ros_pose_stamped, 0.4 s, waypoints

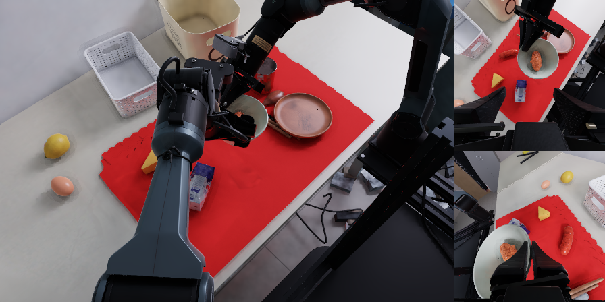R 306 -39 150, -7 79 -61, 90 -21 -37, 7. L 217 62 229, 23 -35 -91, -83 -56 1, 98. Camera -90 299 785, 39 -34 -85, -67 -75 0
right_pose: {position: {x: 0.3064, y: -0.0389, z: 0.1503}, orientation: {x: -0.750, y: -0.495, z: -0.209, w: 0.386}}
right_gripper: {position: 0.0071}
left_pose: {position: {x: 0.2173, y: 0.0619, z: 0.2294}, orientation: {x: 0.863, y: -0.459, z: 0.185, w: 0.102}}
left_gripper: {position: 0.0984}

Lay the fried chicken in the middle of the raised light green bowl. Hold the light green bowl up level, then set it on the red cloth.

right_pose: {position: {x: 0.3064, y: -0.0388, z: 0.1503}, orientation: {x: -0.749, y: -0.496, z: -0.209, w: 0.386}}
right_gripper: {position: 0.0000}
left_pose: {position: {x: 0.2149, y: 0.0669, z: 0.2307}, orientation: {x: 0.863, y: -0.460, z: 0.181, w: 0.100}}
left_gripper: {position: 0.0996}
